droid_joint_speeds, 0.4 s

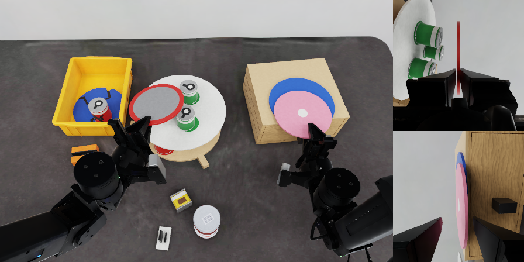R joints 13 99 11 85 15 -89, 369 -268 115, 99 -2 -10, -10 0 -99, 40. L joints -38 78 27 45 -18 76, 352 101 198, 94 -34 -11, 17 17 97, 4. Camera 6 -3 734, 51 0 -86, -1 -100 -1

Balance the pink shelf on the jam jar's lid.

[0.01, 0.02, 0.00, 0.02, 0.01, 0.00, 1.00, 0.01, 0.19, 0.06, 0.02, -0.66, 0.07, 1.00]
